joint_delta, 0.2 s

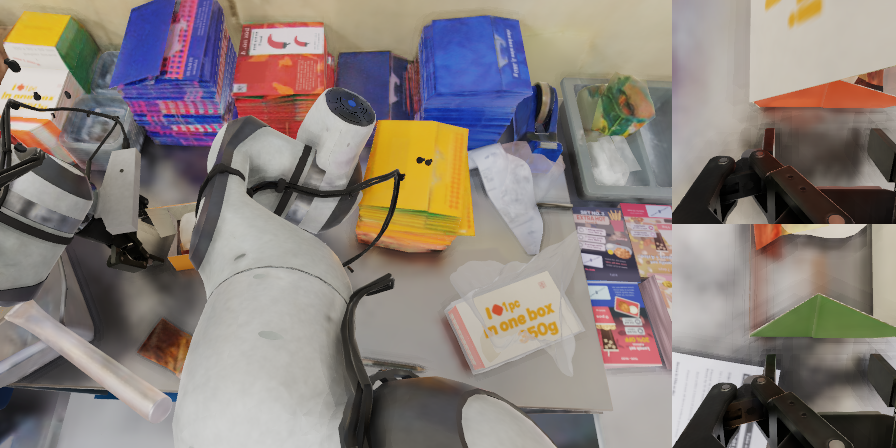R joints -92 -54 123 -110 84 122 62, 477 117 15, -7 36 -93, 98 20 0, 72. L joints -21 17 30 -144 -59 144 -41, 431 332 17, 7 -37 -92, -98 -20 1, 72. Camera 152 3 753, 41 1 -91, 4 -100 1

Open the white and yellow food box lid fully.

R504507495492501497497499 L500500500500500500500499
